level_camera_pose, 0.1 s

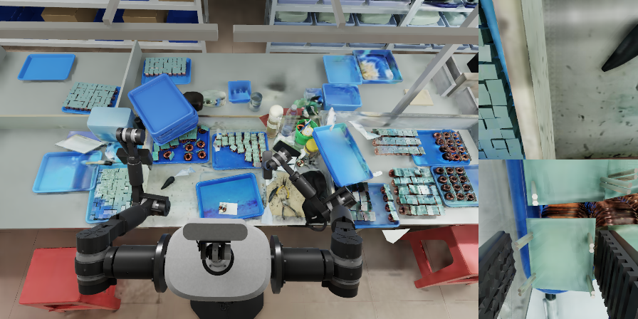R 167 1335 675, -2 89 46, -1 -46 89, 39. L -465 1211 595, 1 100 -3, 100 -1 -4, 80. Camera 1378, 2 88 47, 100 -2 0
R542834419498589546499454589039 L384803399501600497600499496080

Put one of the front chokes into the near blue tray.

R542834419499589546499454589035
